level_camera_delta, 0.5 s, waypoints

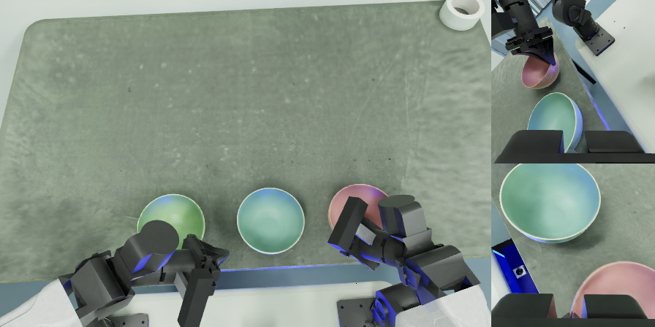R 209 788 156, -48 80 36, 47 -10 87, 2. L -51 719 128, 83 55 10, -29 58 -76, 0. Camera 862, -1 92 40, 100 1 0

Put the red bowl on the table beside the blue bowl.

R494510508505498504524 L500501500500500500500
